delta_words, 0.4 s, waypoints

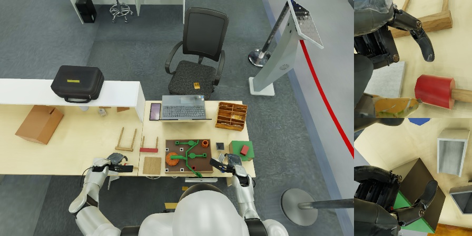R 306 1209 296, -13 99 7, 13 -5 99, 73, tips 23 93 133, 19 172 136, 2 107 74, -20 110 78, -39 109 74. L -365 1251 296, 15 96 -23, -12 -22 -97, 49, tips 55 -104 119, 62 -160 129, 28 -105 68, 7 -114 72, -12 -119 68. Camera 1291, -1 89 46, 100 1 0

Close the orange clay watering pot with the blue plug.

R right 1 down 20 near 26 cw 1 tipleft 2 open 4t500501500m500500500r500500500 L right 0 tipaway 0 open 3t500500500i500500500
